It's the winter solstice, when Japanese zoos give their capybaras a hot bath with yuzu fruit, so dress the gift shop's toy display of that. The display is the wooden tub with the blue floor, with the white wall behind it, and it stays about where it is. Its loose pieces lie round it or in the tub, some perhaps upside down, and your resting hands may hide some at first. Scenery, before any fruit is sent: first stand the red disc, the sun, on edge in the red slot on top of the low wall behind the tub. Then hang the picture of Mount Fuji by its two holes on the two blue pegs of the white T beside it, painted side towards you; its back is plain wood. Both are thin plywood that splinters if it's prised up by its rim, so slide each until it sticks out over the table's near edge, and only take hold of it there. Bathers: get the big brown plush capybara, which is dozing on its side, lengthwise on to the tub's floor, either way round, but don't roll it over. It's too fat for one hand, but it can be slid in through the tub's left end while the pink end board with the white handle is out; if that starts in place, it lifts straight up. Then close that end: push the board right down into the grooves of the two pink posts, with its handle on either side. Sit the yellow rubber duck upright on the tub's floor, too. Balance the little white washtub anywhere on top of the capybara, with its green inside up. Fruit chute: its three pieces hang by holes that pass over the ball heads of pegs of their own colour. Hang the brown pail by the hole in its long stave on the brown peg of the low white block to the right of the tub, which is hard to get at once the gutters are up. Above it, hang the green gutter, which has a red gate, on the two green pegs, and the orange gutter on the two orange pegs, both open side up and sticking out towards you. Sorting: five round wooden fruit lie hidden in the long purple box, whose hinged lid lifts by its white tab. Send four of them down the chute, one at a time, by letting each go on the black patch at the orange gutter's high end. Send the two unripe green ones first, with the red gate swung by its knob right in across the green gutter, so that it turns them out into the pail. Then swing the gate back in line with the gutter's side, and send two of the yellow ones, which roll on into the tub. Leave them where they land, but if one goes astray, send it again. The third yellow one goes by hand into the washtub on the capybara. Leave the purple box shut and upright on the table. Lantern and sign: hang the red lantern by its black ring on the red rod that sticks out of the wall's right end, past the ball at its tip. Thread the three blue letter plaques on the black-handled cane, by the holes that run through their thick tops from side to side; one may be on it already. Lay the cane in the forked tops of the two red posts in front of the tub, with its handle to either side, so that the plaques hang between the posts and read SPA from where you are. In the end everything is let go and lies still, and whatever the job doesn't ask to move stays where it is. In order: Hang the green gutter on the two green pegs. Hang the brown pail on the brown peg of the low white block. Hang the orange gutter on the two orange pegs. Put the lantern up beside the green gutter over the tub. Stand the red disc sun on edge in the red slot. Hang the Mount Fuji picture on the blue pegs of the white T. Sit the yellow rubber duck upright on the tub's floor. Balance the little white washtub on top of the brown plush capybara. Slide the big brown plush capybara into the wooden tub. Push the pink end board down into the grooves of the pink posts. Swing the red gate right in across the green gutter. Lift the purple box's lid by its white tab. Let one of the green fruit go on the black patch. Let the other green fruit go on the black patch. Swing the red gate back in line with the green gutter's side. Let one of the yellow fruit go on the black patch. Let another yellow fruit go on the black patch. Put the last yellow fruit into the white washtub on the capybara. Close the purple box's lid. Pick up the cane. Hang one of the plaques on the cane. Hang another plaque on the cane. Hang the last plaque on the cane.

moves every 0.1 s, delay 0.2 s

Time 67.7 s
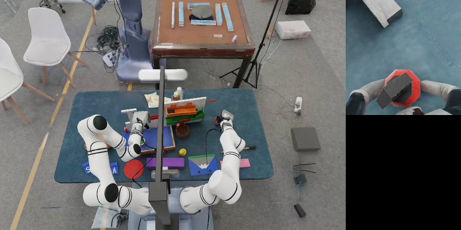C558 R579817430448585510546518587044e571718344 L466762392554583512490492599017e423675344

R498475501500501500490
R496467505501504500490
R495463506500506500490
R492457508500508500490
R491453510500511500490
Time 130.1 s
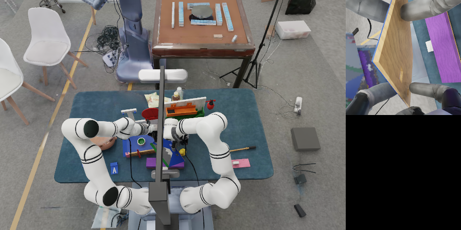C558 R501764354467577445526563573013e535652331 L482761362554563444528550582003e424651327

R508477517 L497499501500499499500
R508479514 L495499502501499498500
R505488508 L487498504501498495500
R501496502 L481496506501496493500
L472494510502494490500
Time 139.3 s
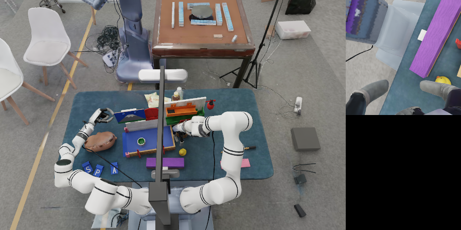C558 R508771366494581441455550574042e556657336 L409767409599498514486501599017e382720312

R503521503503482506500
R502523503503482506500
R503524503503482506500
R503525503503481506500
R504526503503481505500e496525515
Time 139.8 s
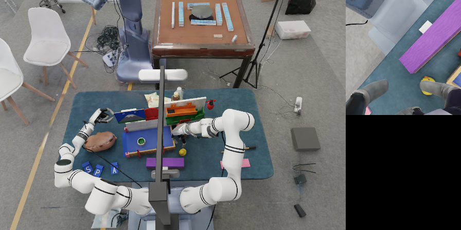C558 R510782369505585447426539555042e560667343 L409767409599498514486501599017e382720312

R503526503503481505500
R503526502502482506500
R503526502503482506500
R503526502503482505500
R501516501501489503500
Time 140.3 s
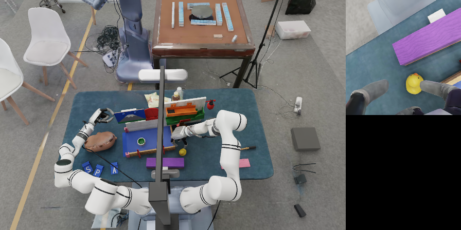C558 R511794371513588455410529533042e559679348 L409767409599498514486501599017e382720312

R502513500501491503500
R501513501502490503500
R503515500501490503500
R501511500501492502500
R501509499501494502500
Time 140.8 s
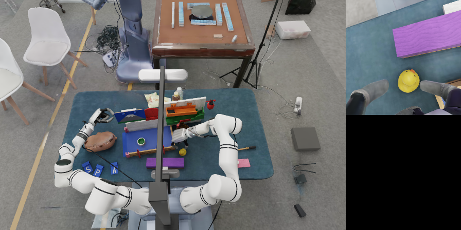C558 R512802372516591461404523515042e559691351 L409767409599498514486501599017e382720312

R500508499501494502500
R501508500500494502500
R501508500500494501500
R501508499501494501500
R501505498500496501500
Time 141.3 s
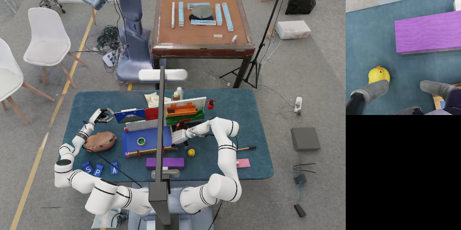C558 R513806373517592464402520506042e558698352 L409767409599498514486501599017e382720312

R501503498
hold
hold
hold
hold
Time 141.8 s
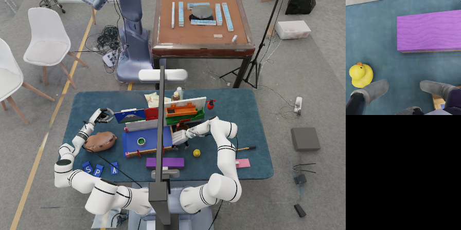C558 R513807373517592465402519502042e558701352 L409767409599498514486501599017e382720312

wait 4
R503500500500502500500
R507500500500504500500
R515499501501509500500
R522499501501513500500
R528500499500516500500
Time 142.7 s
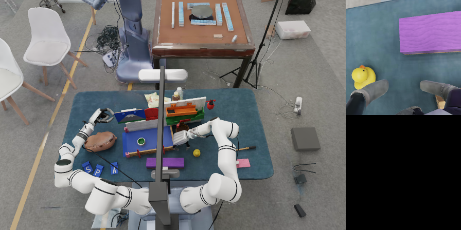C558 R516807372515592464402519508043e561700351 L409767409599498514486501599017e382720312

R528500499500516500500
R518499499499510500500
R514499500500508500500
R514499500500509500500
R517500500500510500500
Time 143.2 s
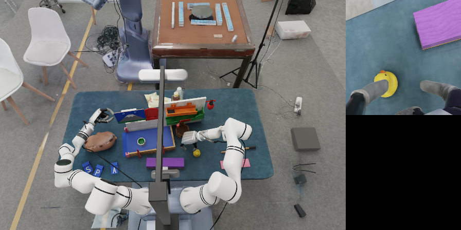C558 R528807372507592461407519530043e573696347 L409767409599498514486501599017e382720312

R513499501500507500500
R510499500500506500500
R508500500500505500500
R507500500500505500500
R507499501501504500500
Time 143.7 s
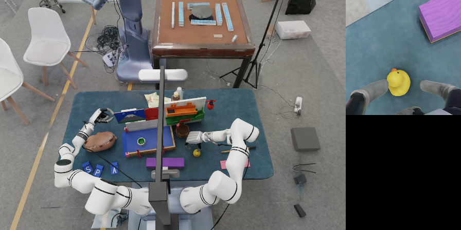C558 R533807371502592460410520540043e578695345 L409767409599498514486501599017e382720312

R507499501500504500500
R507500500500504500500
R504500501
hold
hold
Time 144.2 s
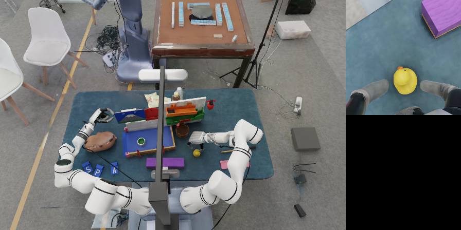C558 R537808371500592461413520545043e581695343 L409767409599498514486501599017e382720312

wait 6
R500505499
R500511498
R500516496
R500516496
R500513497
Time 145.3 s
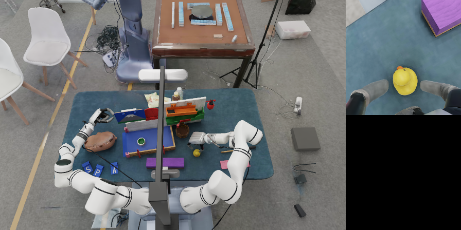C558 R537811371500592461413519545043e581698343 L409767409599498514486501599017e382720312

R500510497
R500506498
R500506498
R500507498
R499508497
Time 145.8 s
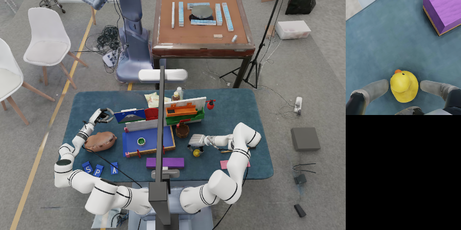C558 R537815370500592461413520546043e581702343 L409767409599498514486501599017e382720312

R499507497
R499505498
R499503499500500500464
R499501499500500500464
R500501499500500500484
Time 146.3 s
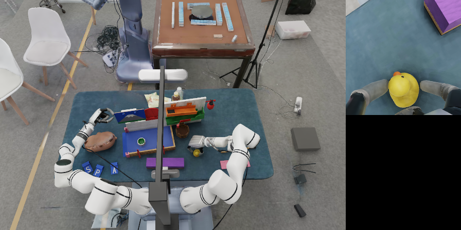C558 R536818370500592461413519546031e581705343 L409767409599498514486501599017e382720312

hold
hold
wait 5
R500495500
R500490500
R497479500
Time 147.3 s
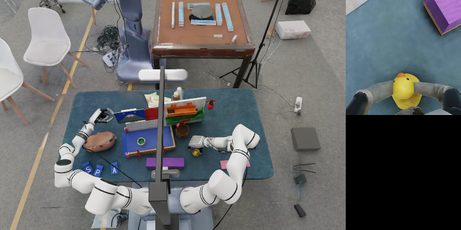C558 R536818369500592461413519546018e581703343 L409767409599498514486501599017e382720312

R493471500
R482466499
R473465497500501500500
R467471498
R467478500500502500500
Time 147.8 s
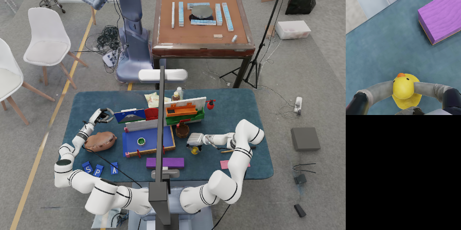C558 R530804368500592461413519546018e581693343 L409767409599498514486501599017e382720312

R471484500
R469488503499502500500
R467492508499502500500
R472495507
R474501509500502500500
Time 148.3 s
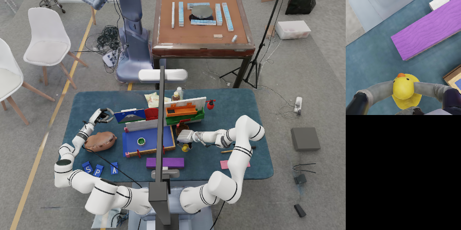C558 R514796370499592461415519548018e578687344 L409767409599498514486501599017e382720312

R473507515
R471506513498502501500
R475510517
R478514519500501499500
R480514518
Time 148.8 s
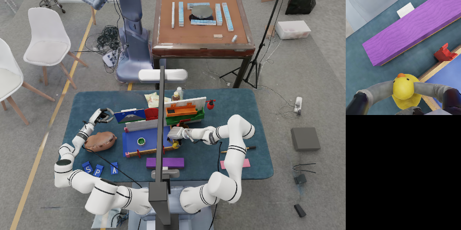C558 R499799378497592461416519551018e569693348 L409767409599498514486501599017e382720312

R483511514
R488509512
R490508510
R491507508
R493505507501500500500
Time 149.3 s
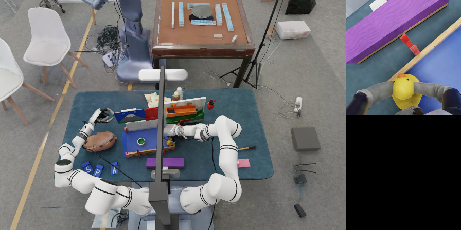C558 R492804383497592460416520551018e559698351 L409767409599498514486501599017e382720312

R495504505
R495503505
R495503505
R495504505
R495504504
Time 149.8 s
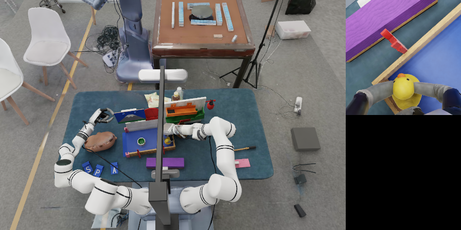C558 R489806387497592461417519552018e554700352 L409767409599498514486501599018e382720312

R497502502
hold
hold
hold
R500502500
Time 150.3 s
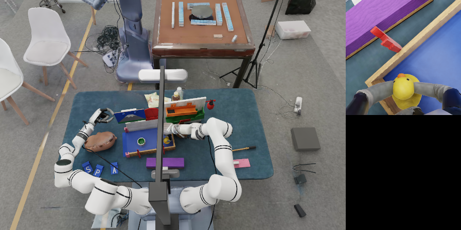C558 R488807387497592461416519551018e552702352 L409767409599498514486501599018e382720312

R500505500
R500511500500501500500
R501514500
R501511499
R501509500
R500509500
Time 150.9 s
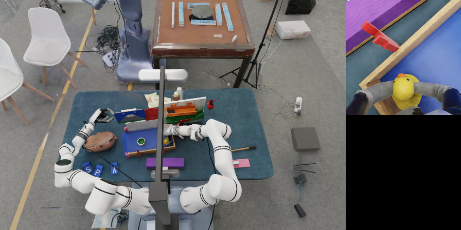C558 R488812387497592461417519552018e551705352 L409767409599498514486501599018e382720312

R501508500
R501507500
R501505500
R500506500
R500507500
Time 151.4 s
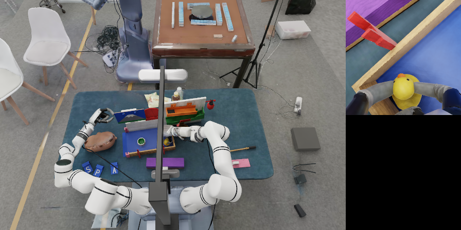C558 R488815387497592461417519552018e550708352 L409767409599498514486501599018e382720312

R501505500
R501502500
hold
hold
hold
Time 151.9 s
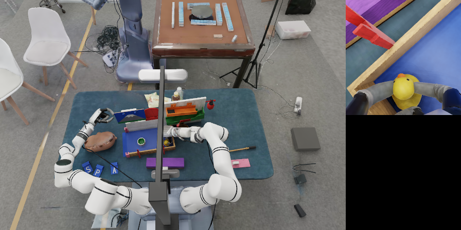C558 R488817388497592461417519552018e549710351 L409767409599498514486501599018e382720312

hold
R500500499499500500532
R500500499500500499532
R500500500501500499518
R499499500499501501506
R501500501
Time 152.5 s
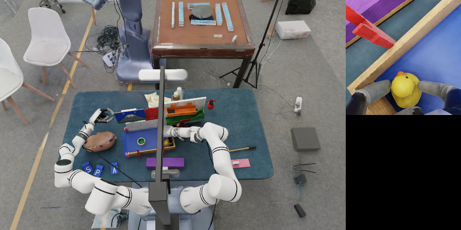C558 R488817387497592461417519552037e549710351 L409767409599498514486501599018e382720312

hold
hold
hold
hold
hold
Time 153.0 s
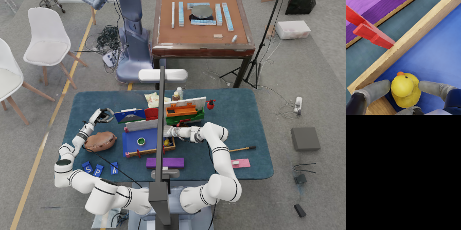C558 R488817387497592461417519552038e550709352 L409767409599498514486501599018e382720312

hold
R501495499
R502489498
R500479497
R498473496501501500500
R483479499503502501533
R470489501503503502533
R476495498501504503519
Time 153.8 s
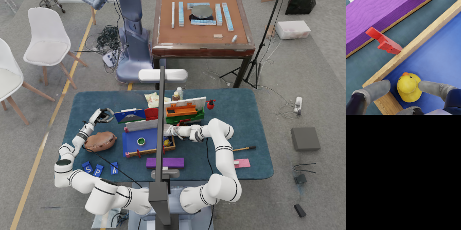C558 R486808387499594466416518551052e552704352 L409767409599498514486501599018e382720312

R485497501502503502506
R481500504503502501505
R468501505505501501505
R462501506507501501505
R475501505505501501500
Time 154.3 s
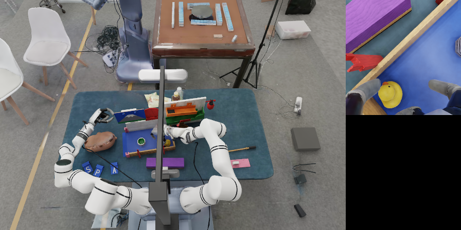C558 R473807387494595470418513556066e542702352 L409767409599498514486501599018e382720312

R476501505504501501500e479507495
R472502508505501501500
R467501505505501502500
R474501504505501501500
R480501504504501501500
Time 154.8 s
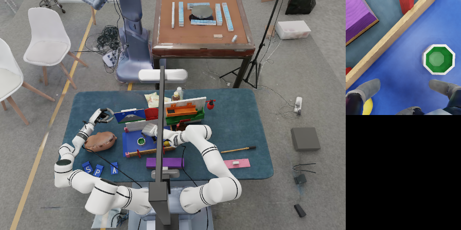C558 R459808390492597479419506558067e528706349 L409767409599498514486501599018e382720312

R484500504503500501500
R487500504
R490500503502500500500
R491501501
R492501501502501500500
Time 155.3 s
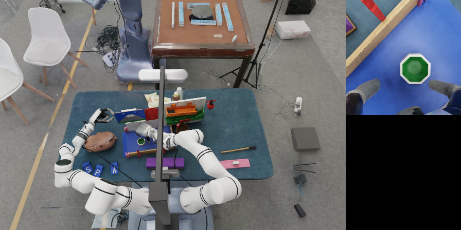C558 R450809391491598483419502559067e520709345 L409767409599498514486501599018e382720312

R493500502
R493500502502500501500
R493500503
R496500501
hold
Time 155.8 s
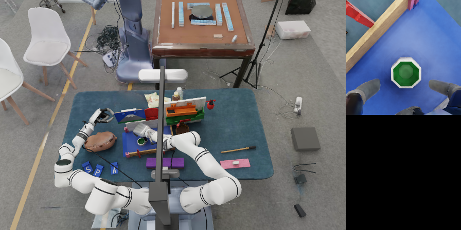C558 R447809392490598486419500559067e517711343 L409767409599498514486501599018e382720312

hold
hold
R499505500
R499511500
R500516498
R500516498
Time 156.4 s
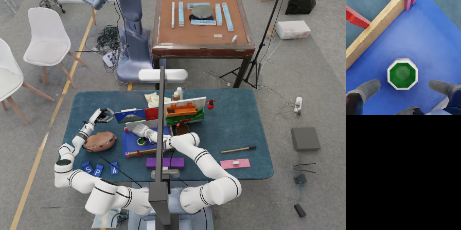C558 R446811392490599486419500559067e517714342 L409767409599498514486501599018e382720312

R500513499
R500510499
R500506500
R500506500
R500507500
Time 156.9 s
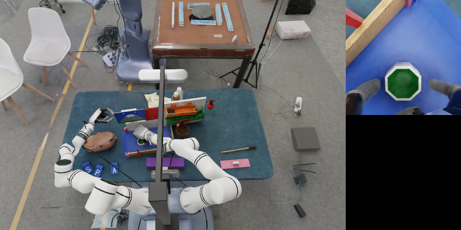C558 R446816391490599486419500559067e517721340 L409767409599498514486501599018e382720312

R501508499
R501508499
R501506500
R500503500500500500460
R500501500500500500460
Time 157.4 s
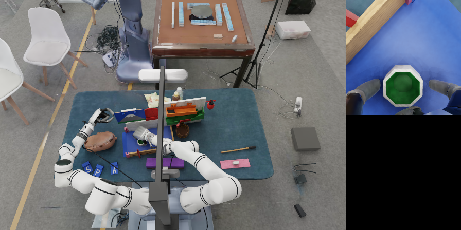C558 R446819391490598486419500559067e517724339 L409767409599498514486501599018e382720312

R501500500500500500460
R501501500500500500460
R501500501500500500460
R500500500500501500460
hold
